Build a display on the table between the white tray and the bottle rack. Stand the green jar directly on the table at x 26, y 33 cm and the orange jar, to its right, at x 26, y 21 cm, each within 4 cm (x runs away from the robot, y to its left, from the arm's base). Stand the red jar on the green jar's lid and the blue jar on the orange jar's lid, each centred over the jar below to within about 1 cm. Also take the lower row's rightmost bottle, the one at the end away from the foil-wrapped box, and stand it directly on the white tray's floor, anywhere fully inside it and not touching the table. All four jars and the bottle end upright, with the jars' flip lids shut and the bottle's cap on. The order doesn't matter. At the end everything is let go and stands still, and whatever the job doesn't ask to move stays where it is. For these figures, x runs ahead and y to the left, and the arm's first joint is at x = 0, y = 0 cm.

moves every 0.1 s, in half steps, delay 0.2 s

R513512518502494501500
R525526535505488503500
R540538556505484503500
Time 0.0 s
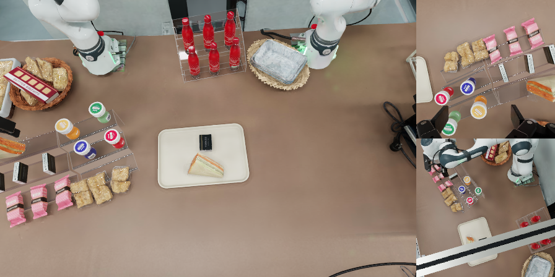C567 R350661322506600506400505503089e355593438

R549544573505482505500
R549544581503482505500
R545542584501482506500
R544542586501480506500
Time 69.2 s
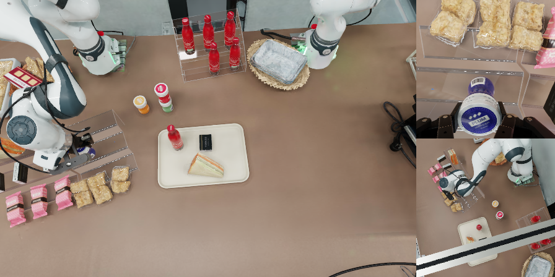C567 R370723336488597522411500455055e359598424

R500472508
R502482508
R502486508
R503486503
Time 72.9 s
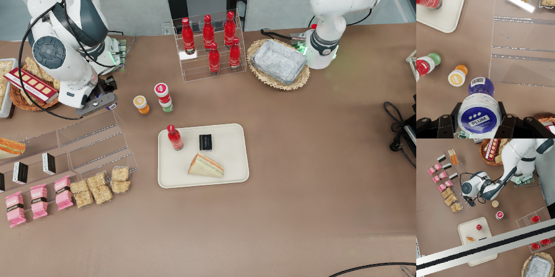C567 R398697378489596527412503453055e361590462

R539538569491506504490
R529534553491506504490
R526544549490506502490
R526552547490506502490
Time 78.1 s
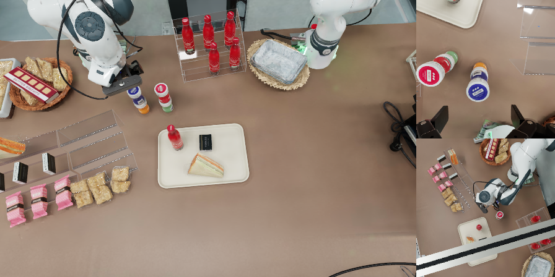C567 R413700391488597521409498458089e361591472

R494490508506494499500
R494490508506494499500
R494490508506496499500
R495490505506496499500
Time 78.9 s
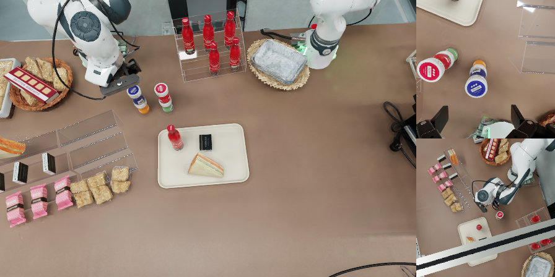C567 R411698391488597523410500456089e361591472

R505502503
R505502503
R502502501
hold
hold
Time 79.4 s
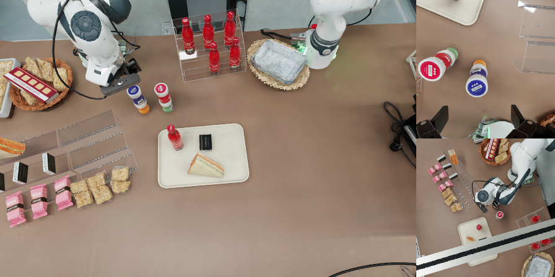C567 R412698391488597523411500455089e361591472

hold
hold
hold
hold
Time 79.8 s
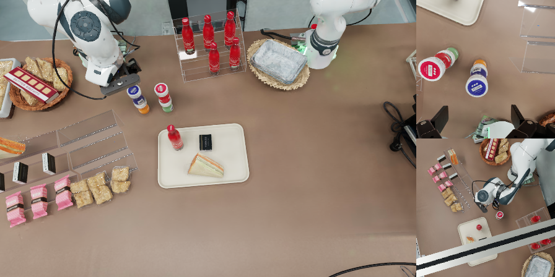C567 R412698391488596523411500455089e361591472

hold
hold
hold
hold
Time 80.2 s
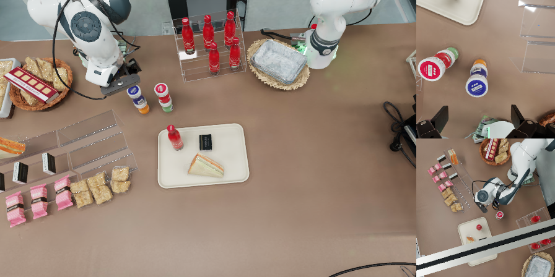C567 R412699391488596524411500455089e361591471

hold
hold
hold
hold
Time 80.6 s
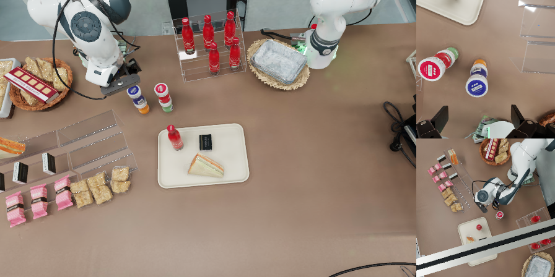C567 R412699391488596524411500455089e361591471

done
